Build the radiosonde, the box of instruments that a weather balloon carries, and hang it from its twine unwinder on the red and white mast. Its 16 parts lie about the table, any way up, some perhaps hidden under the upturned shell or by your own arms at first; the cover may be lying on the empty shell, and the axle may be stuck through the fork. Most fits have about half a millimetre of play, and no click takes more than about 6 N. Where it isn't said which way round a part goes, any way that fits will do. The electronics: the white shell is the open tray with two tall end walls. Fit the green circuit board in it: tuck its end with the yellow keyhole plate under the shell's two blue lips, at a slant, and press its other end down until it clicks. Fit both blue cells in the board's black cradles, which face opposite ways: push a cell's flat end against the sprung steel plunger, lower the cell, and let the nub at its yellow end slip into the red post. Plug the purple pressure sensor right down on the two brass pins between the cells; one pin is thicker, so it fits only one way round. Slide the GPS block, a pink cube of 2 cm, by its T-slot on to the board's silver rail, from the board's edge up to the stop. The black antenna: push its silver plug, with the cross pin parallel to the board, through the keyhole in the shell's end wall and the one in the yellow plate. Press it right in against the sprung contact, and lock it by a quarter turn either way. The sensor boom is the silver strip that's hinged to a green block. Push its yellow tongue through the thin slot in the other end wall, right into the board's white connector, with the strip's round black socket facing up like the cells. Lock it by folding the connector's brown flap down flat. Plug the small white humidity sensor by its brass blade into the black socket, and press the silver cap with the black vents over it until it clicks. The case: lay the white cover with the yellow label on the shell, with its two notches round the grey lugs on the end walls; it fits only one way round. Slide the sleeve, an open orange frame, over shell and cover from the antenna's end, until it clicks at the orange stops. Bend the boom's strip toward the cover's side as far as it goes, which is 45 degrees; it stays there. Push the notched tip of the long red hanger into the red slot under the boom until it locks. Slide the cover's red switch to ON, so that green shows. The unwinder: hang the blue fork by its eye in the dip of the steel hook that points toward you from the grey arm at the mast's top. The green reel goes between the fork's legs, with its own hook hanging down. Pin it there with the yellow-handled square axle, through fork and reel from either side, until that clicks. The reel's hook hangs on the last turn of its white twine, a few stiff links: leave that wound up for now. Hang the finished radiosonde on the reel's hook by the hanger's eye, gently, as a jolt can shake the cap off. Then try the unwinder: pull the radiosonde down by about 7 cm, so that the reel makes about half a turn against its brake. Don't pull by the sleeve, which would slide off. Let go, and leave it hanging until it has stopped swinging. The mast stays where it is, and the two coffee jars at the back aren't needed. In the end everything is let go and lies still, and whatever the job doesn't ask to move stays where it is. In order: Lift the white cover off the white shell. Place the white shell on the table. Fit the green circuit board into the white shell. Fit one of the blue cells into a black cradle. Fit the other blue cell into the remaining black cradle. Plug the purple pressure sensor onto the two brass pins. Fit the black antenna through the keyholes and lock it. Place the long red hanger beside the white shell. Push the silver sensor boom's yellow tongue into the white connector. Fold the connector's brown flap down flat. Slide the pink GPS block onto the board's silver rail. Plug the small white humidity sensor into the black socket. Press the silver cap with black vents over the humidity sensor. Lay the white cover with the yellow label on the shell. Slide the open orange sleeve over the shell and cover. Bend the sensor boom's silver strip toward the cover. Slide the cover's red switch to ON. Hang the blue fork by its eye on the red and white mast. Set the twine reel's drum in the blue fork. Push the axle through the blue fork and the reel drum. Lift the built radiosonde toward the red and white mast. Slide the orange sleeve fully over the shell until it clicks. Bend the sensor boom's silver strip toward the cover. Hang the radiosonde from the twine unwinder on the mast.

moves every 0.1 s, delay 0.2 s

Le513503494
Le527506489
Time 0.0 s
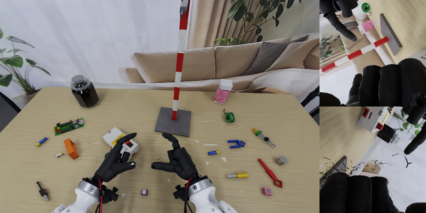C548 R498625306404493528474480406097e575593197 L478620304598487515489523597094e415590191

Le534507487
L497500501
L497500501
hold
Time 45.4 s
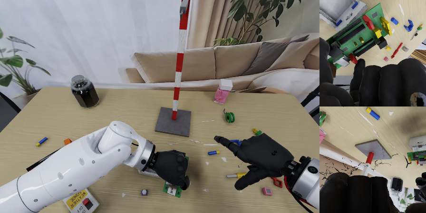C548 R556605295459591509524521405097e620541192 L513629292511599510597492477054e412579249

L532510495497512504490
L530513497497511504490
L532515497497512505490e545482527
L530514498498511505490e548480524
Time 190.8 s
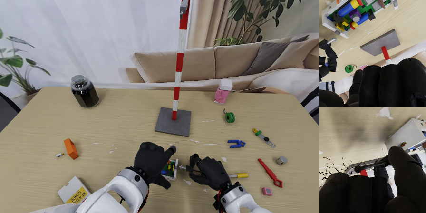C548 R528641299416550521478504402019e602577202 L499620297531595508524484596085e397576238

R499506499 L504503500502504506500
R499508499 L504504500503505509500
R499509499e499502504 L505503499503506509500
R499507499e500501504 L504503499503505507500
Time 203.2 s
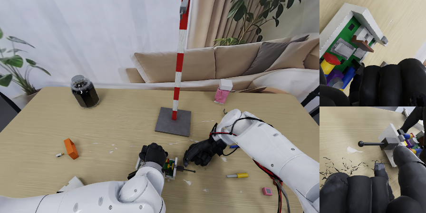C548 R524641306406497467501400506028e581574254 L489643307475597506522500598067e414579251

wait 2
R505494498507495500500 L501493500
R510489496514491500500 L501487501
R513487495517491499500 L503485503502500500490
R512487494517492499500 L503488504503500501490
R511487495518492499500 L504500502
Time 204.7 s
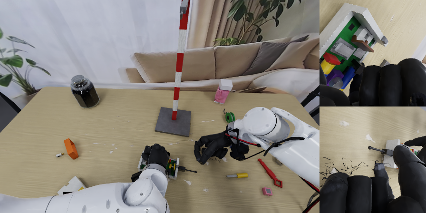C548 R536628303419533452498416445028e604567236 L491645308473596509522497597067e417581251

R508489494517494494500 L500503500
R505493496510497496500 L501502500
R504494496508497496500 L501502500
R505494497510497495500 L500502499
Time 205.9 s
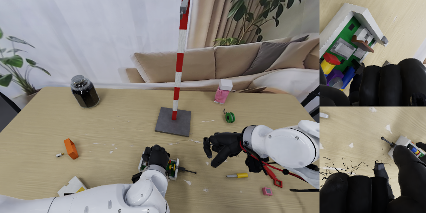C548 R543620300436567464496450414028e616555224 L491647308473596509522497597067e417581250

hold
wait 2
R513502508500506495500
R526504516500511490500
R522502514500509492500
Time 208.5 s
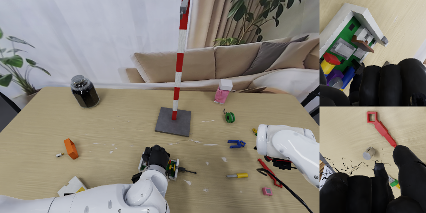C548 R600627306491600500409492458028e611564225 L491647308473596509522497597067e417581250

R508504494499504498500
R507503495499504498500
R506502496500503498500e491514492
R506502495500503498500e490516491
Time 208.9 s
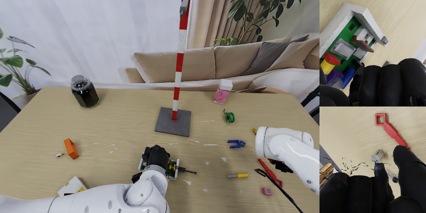C548 R605628303497600500406497466028e609567223 L491647308473596509522497597067e417581250

R505504494500504499500
R505502496500503499500
R502502498
R501501499e494508496
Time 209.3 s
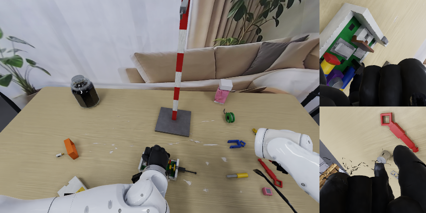C548 R607629302500600500405500469028e606571221 L491647308473596509522497597067e417581250

Re494508497
R500502499
hold
hold
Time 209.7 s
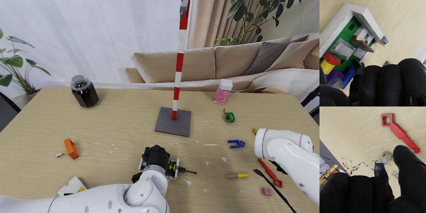C548 R608629301500600500405500470028e605573220 L491647308473596509522497597067e417581250

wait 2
R500511497
R501523495
R501530492e483520489
R501529493e479523488
R500519494
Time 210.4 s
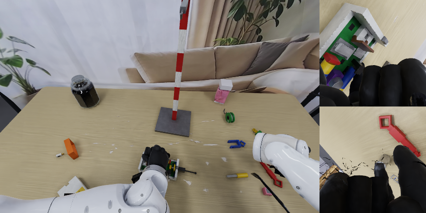C548 R608634301500600501405501470028e604575219 L491647308473596509522497597067e417581250

R501515495
R502515497e484514493
R501516495e479517491
R500513495
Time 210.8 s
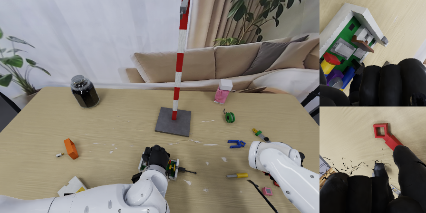C548 R609642299501600501405501470028e598581216 L491647308473596509522497597067e417581250

R501510497
R501509498e483511496
R500508498e479514495
R499509497
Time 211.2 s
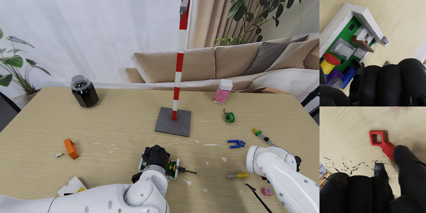C548 R609647298501600500405501470028e592585213 L491647308473596509522497597067e417581250

R501508498
R501506498e486508498
R501504498e487507498
R500502498
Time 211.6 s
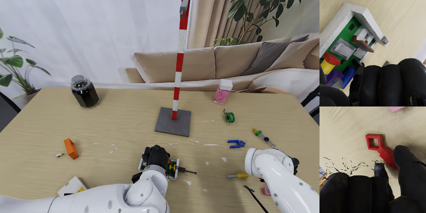C548 R609650298500600500405501470028e587589212 L491647308473596509522497597067e417581250

hold
hold
hold
R500501500
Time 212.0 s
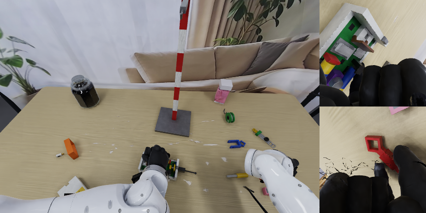C548 R609650297500600500405500470028e585590211 L491647308473596509522497597067e417581250

R500502500
R500503500
R499504500e487506500
R499504500e484508500
R499504499
R501502500
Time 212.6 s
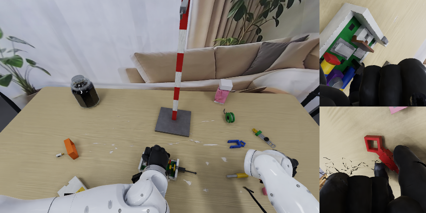C548 R609651297500600500405500470028e582591210 L491647308473596509522497597067e417581250

hold
R500500500
hold
R500499500
hold
R499501502500500500487
R499503505500500500487
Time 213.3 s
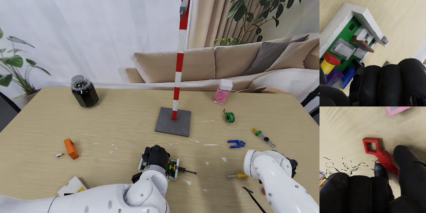C548 R609652297500600500405500470028e580592210 L491647308473596509522497597067e417581250

R499502504500500500477
R499500503500500500484
R499500501500500500491
R499500501500500500491
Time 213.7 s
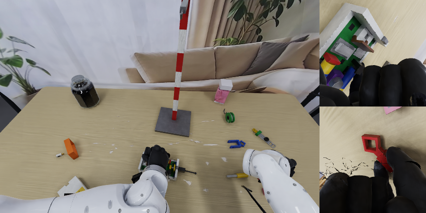C548 R609652298500600500404500470015e580592211 L491647308473596509522497597067e417582250

R499500501500500500491
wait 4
Le501509487
Le502517475
L499501498e504520469
L499501499e507520467
Le510521463
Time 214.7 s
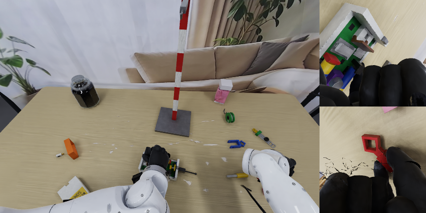C548 R609652298500600500404500470015e580592212 L491647308473596509523497597067e418585245

L497501500e512521460
L494502500e514519458
L493503500e517518456
L493504499e520517456
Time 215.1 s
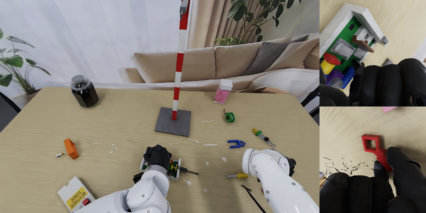C548 R609652298500600500404500470015e580592212 L492646308474596510523496597067e421591235

L492504498e521514459
L492504498
L493503499
L496502500
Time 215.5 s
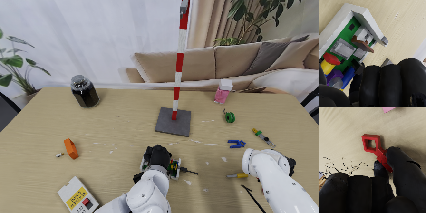C548 R609652298500600500404500470015e580592212 L492647308474596509523497597067e426595224

L498501500
L498501499
L498501500
hold
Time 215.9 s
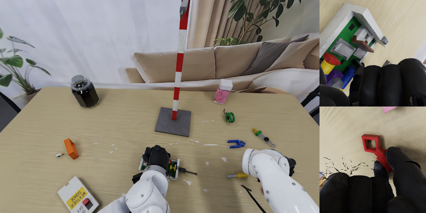C548 R609652298500600500404500470015e580592212 L491647308473596509522497597067e428596221

hold
hold
R500485500 L499500500500500500514
R500470500 L499500500500500500511
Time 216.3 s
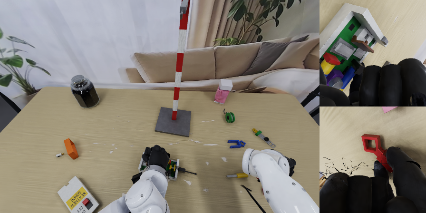C548 R609652298500600500404500471015e580592211 L491647308473596509522497597067e428596220

R492465501502493496491 L499500500500500500511
R482470499504486494491
R473483496504482493491e500499473 L499500500500500500515
R473488496504482492491e499498473 L499500500500500500515
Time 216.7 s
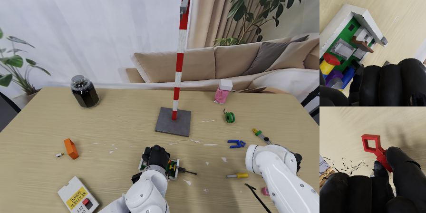C548 R606642298503600501406503465015e583591209 L491647308473596509522497597071e428596220

R471494494504482493491 L498500500500500500508
R472494496504481492491 L497500501
R473494495504481492491 L497500501
R472495495504481493491 L497500500
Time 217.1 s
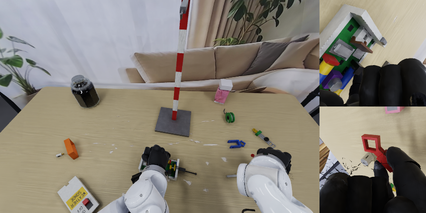C548 R596637298513599510419516444015e584590199 L490647308473596509522497597086e428596220

R473496495504481493491 L498500500
R473496495504482493491 L497500500
R473496495504482493491 L498499501
R473496495504481494491 L498499501
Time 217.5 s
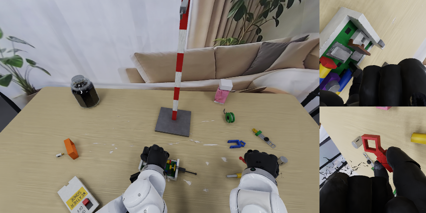C548 R585635297520596521439529426015e588586192 L489647309473596509522497597086e427596220

R474497495504481494491 L500494500
R474497495505481494491 L501490499
R474498495504481494491 L502488499
R474498495504481494491 L502488500
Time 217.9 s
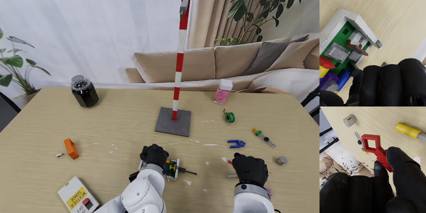C548 R575633296522592533463539416015e592581188 L489645309473596509522497597086e426596219

R474497496504480495491 L502488500
R474498495504480495491 L502487501
R475499495504481495491e510490498 L501486501
R475500495503481495491e509491500 L499486502501500499500
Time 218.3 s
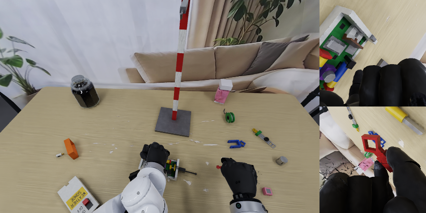C548 R564631295518588545490547412015e598576187 L490641308473596509522497597086e426596220

R476500495503481494491 L494487505500500497500
R475499496503481494491 L488489507500500495500
R475500496503481495491 L485489508501500495500
R475499497503480495491 L485490506500501495500
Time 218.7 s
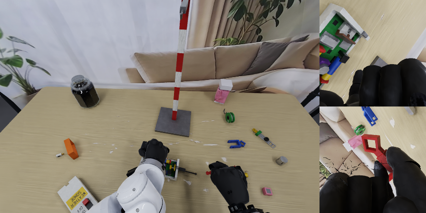C548 R554630293511584553518551416015e602572188 L488636309476597509523496597086e424596220

R475500497503480495491 L485491505500501494500
R475499498503481495491 L484490505500500494500
R476500498503481495491 L483491503500500495500
R475500498502480495491 L484490503501501495500
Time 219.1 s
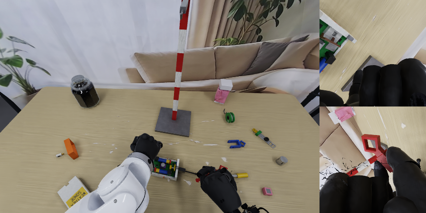C548 R543630292501581559543553427015e606570191 L483632311484598510524494597086e418594219

R475501498502480495491 L484491502500501495500
R475500498502481495491 L483491502500501494500
R476501498501481494491 L483490502500500494500
R475500498501480495491 L483491501500500495500
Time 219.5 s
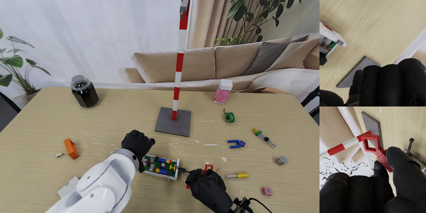C548 R533630291490579560565551444015e608568196 L477628312492599510525492597086e411592216

R475500499501480495491 L484491500500501495500
R474501499501481494491 L483491499500501495500
R474501499501481494491 L483490498501500495500
R473501499500481495491 L484491497501500494500
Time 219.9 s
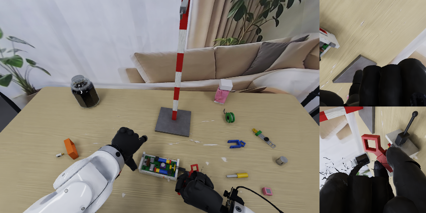C548 R522631290480580556582545465015e609569202 L470624313500600510525491596086e405588213

R473501499499481494491 L484491497500501494500
R473501499499481494491 L483491497500501495500
R472501500499482494491 L483491496500500495500
R472503500498482493491 L484492495500500495500
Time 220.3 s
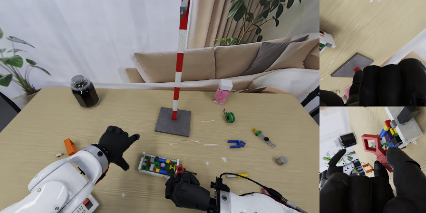C548 R513632289473583550591538486015e607572209 L465621312508599510525488596086e399585209

R471502499497481493491 L484492494500501495500
R471502499497482493491 L484492494500501495500
R470503500497482492491 L484492494500500495500
R469504499496482492491 L484492493500500495500
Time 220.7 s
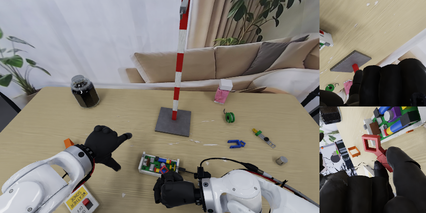C548 R500634287470588537595528513015e601577221 L459617310517598510526486596086e392579204

R469504499496483492491 L485492492500501496500
R469505499496483491491 L485492492500501496500
R468506498495484490491e467498545 L485492491500501495500
R468506499494484489491e463495546 L485493491500500495500
